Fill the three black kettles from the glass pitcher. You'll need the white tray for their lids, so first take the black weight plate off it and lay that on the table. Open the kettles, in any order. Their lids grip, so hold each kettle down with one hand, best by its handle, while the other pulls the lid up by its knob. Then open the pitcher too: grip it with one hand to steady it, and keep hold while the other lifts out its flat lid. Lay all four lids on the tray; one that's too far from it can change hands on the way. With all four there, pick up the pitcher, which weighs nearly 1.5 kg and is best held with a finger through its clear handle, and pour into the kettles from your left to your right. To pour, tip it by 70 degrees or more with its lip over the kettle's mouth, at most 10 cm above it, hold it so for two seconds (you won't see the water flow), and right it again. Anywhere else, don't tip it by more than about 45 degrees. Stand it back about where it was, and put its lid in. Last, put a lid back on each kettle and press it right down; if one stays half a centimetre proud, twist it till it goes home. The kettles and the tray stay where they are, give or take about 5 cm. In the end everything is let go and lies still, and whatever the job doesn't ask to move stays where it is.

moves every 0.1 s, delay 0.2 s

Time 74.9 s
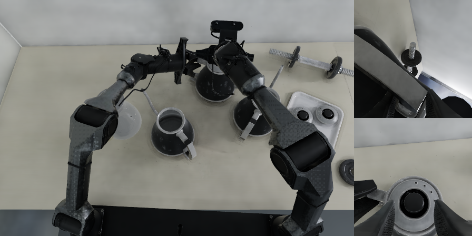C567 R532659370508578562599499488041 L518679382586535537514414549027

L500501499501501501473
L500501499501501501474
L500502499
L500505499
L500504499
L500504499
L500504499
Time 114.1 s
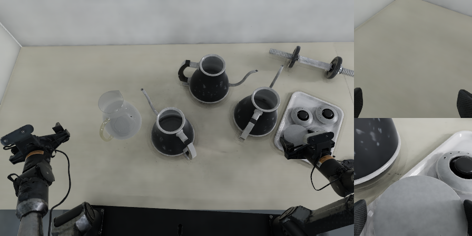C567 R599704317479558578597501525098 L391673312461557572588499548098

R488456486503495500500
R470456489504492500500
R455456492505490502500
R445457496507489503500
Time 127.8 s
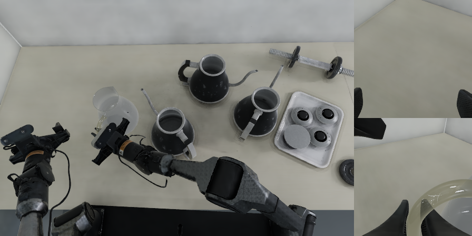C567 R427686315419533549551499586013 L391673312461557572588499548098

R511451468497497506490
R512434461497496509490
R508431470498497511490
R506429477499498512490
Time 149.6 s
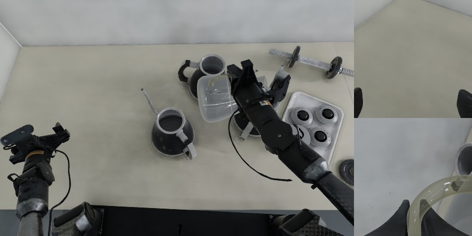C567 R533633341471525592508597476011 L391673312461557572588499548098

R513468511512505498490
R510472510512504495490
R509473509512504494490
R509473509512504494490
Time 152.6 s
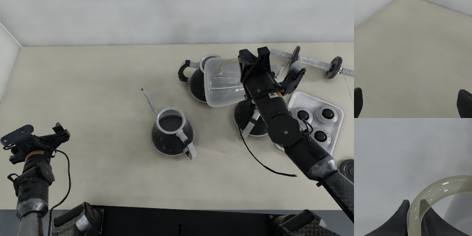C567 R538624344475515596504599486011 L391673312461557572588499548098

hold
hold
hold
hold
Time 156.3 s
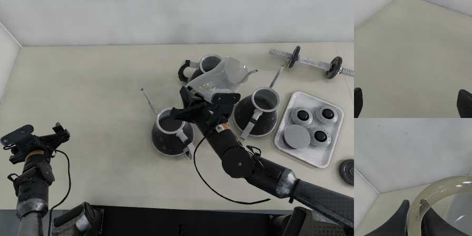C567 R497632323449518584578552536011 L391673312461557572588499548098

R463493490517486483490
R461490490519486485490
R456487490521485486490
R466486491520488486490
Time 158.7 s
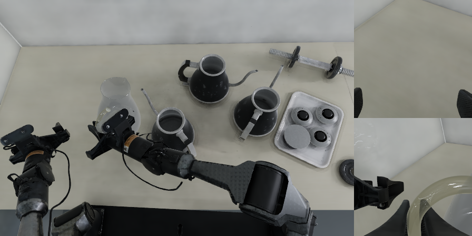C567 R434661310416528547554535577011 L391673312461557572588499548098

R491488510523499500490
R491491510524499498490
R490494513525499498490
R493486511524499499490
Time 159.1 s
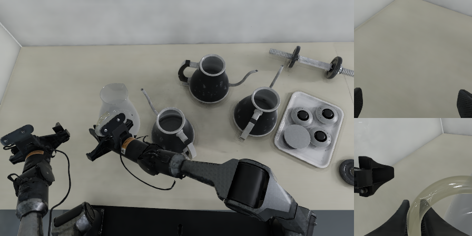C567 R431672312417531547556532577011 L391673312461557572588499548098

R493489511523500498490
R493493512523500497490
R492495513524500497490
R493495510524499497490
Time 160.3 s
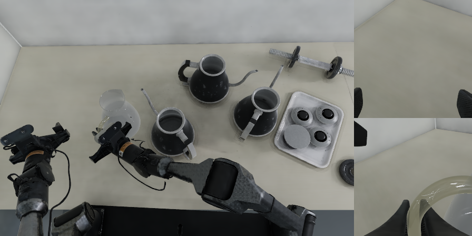C567 R427688317420529553559519579011 L391673312461557572588499548098

R504511499509498494490
R505513500508498494490
R505516499507498493490
R506517499506498493490
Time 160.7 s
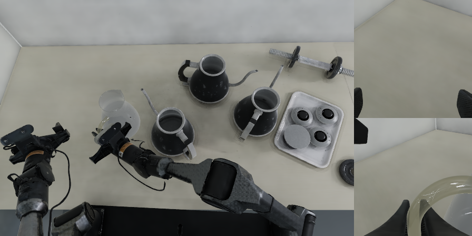C567 R426688316420529553559517579011 L391673312461557572588499548098

R506517499506498493490
R506516499506498493490
R506516499506498493490
R506516500506498494490
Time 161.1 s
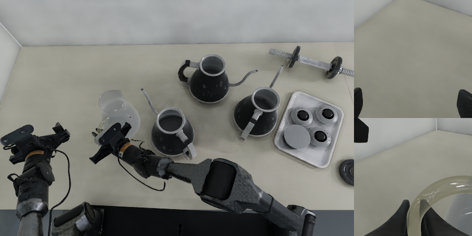C567 R426689316420529553558517579011 L391673312461557572588499548098

R506516499506498494490
R506516499505498494490
R506514499505499494490
R505512500503500495490
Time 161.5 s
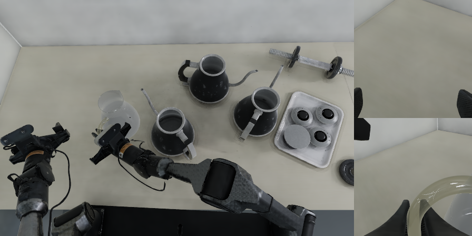C567 R426690316420529552557514581011 L391673312461557572588499548098

R504509501502500496490
R503507501
R503507500
R502506500
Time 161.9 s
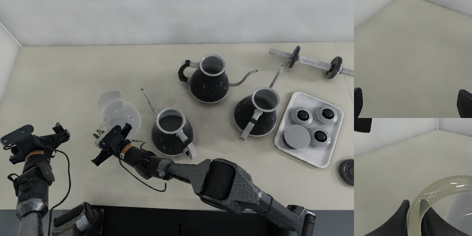C567 R427690316420529553557511581011 L391673312461557572588499548098

R502506500
R502506500
R501506499
R501505500
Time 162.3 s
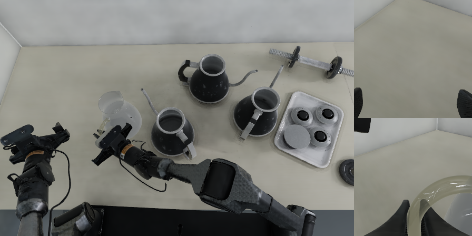C567 R427691316420529553558511581011 L391673312461557572588499548098

R501505500
R501505499
R501504499
R501504500
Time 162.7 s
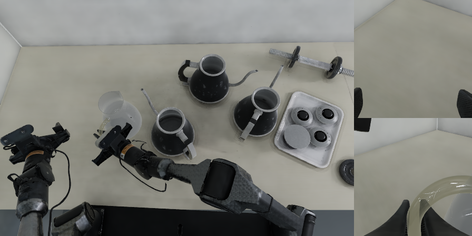C567 R427691316420529553558510581011 L391673312461557572588499548098

R501504500
R501503500
R501503500
R501503500
R501503500
R501503500
R500503500
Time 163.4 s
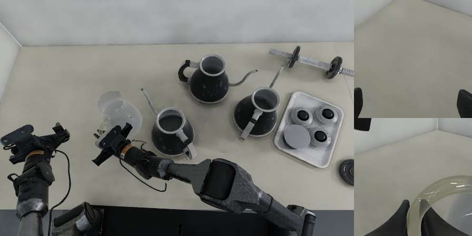C567 R427691316420529553558510581011 L391673312461557572588499548098

R500503499
R500502499
R500503499
R500502499
R500502500
R500502499
R500502500
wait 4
R500502499499500500520
R500501499499500500520
R500502499498500501515
R500505497495501502500
R505506494494502502500
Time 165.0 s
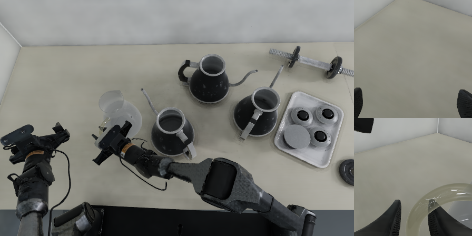C567 R427689317420528553556504583029 L391673312461557572588499548098

R509505492495501501500
R520502487496501501500
R528498481497501501500
R532491476498501499500
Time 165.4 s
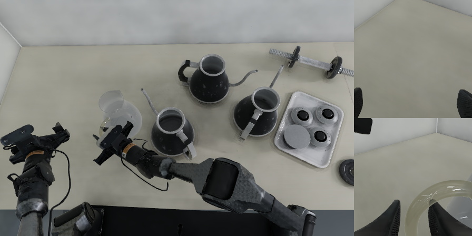C567 R430689316420529553557507582029 L391673312461557572588499548098

R532486474499501498500
R525488479
R530479481499502497500
R537471481500503496500
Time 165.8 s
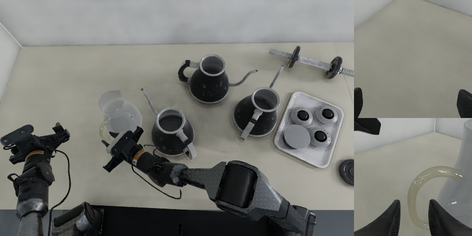C567 R440683309421529554558506581029 L391673312461557572588499548098

R541471485500502495500
R541478490499502496500
R540487493497501495500
R542495498497501495500
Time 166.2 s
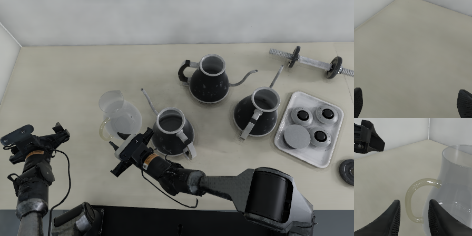C567 R451670304423528557560502580029 L391673312461557572588499548098

R544498503496502496500
R545500506496502497500
R530503503496501497500
R530505502496501497510
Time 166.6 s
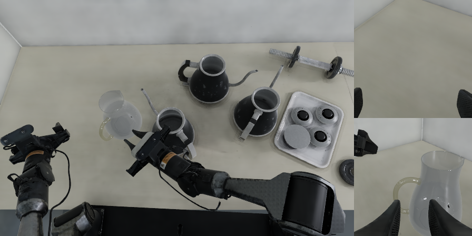C567 R465665305424530558561501579029 L391673312461557572588499548098

R535506503496501497510
R543506505496501497505
R531507503496501498500
R531509503496501498511
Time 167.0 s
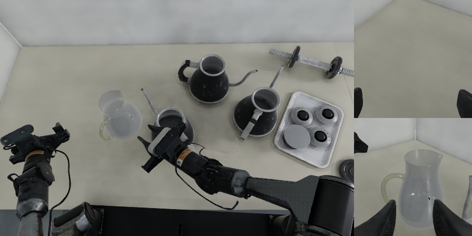C567 R476662307425530559562500578039 L391673312461557572588499548098

R535511504496502497511
R543512505496503497506
R531512503496502497500
R532512502496502498511
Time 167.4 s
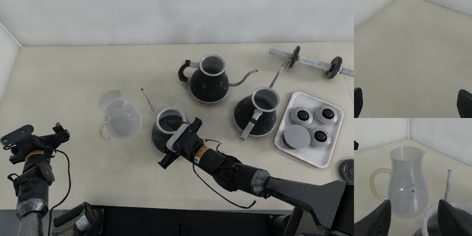C567 R489661309427531561564500577049 L391673312461557572588499548098

R536512503496503498511
R543513504496504498505
R531512502496503498500
R531511502496503498511
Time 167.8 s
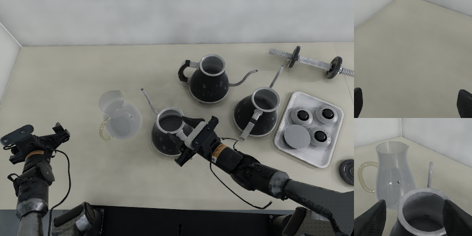C567 R500662311429531563567499575059 L391673312461557572588499548098

R536510503496504498511
R544511504496506498506
R532512501496504498500
R532513500496505497512
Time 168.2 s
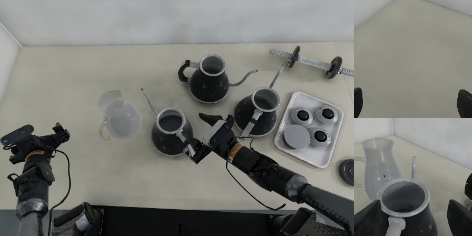C567 R512662312432531566570498572069 L391673312461557572588499548098

R536513501496506497511
R544513502496507498506
R532513501495505498500
R531512499496505499512
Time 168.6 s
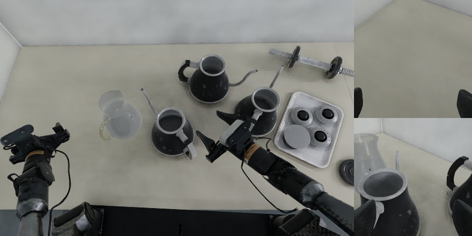C567 R522663313437532570573497568080 L391673312461557572588499548098

R534510500497506499512
R542510500497508499506
R530510499496506500500
R530511498496506500508
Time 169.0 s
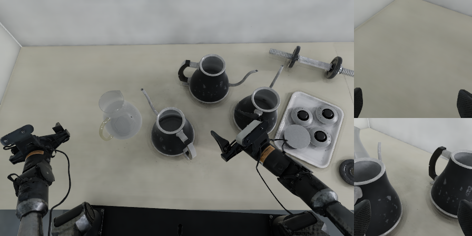C567 R534664314442534574578495563091 L391673312461557572588499548098

R534513498496507500508
R542514499495509500505
R529513497495506500500
R527516497495506501500
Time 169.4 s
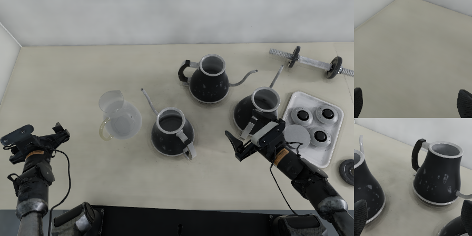C567 R546666314449535578582493557098 L391673312461557572588499548098

R531519497495507501500
R538523498494509501500
R527520498494506501500
R526522498493505501500
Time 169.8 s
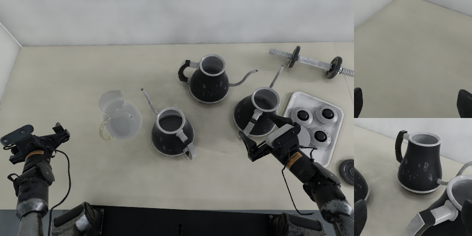C567 R557668314456536582586492550098 L391673312461557572588499548098

R530525498493506502500
R536528498493507502500
R525523498494505502500
R524523498494505502500
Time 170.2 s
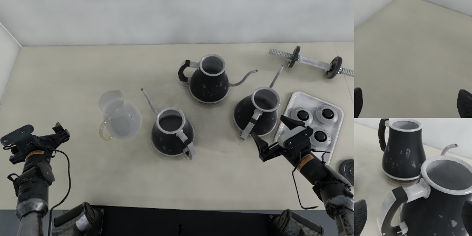C567 R567673314462540583589493545098 L391673312461557572588499548098

R529524498494506502500
R535527499494507502500
R525520499496505502500
R526519500496504502500
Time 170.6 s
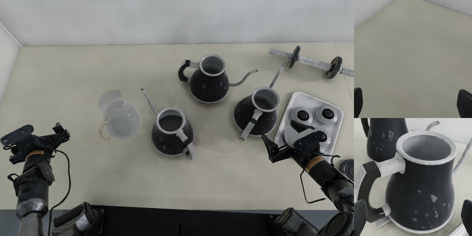C567 R577681313466545583592496539098 L391673312461557572588499548098

R530521500496505502500
R536524499495506502500
R526519499496505502500
R523517499497504502500
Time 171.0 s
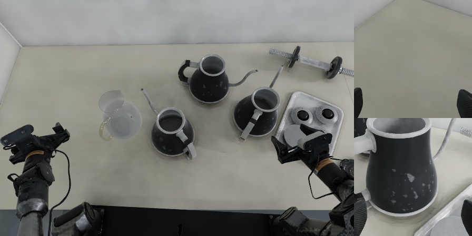C567 R587686313471548583594497535098 L391673312461557572588499548098

R520517499497504502500
R521517499497504502500
R518516498497503503500
R515514498498503503500
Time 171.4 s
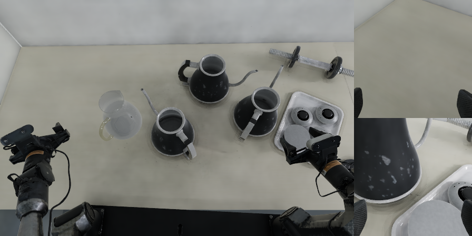C567 R594690312474549583595497531098 L391673312461557572588499548098

R512512498498503503500
R509510499498502503500
R508509499498502503500
R507510499498502503500
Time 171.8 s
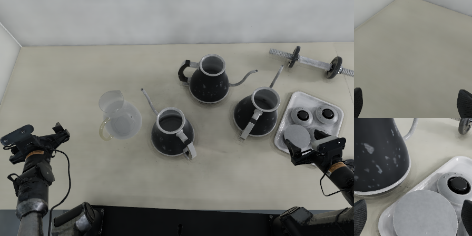C567 R599693312476550583596497529098 L391673312461557572588499548098

R507510499498502503500
R506509499498502503500
R504507499498502503500
R502506499498502503500
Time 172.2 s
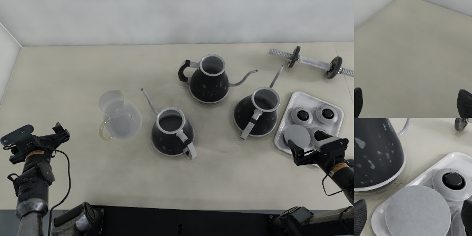C567 R601695312476550583596498529098 L391673312461557572588499548098

R500506499498502503500
R500506499498501503500
R500506499498501503500
R500506499498502503500
R500505499499502502500
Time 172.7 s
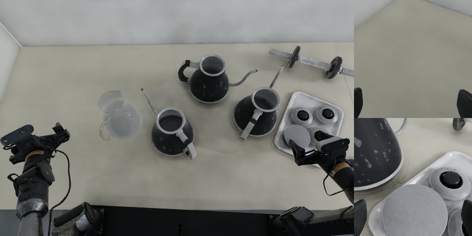C567 R602695312476551583596498529098 L391673312461557572588499548098

R500503499
R500502499
R500502499
R499502499
